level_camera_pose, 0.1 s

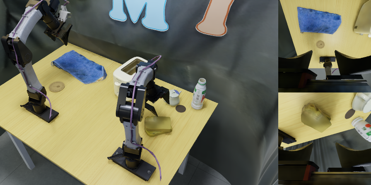R 107 906 845, 28 96 3, 67 -22 71, 87. L -438 755 1217, 26 89 38, 84 -1 -54, 87. Camera 1065, 0 69 73, 100 0 0
R527727461528596503567478571087 L390689554526589538584499446087

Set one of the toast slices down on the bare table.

R525733462539592497535487593087
